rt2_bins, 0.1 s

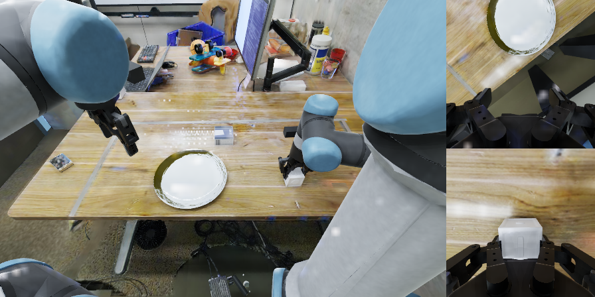R 427 -218 36, 0 0 -100, 4 -100 0, 44. L 326 253 306, -2 -1 -100, -64 -77 2, 85. Camera -4 30 628, 69 -1 -72, -1 -100 -1

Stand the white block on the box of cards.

0 130 130 139 128 128 128 245 128 128 128 128 128 128 0
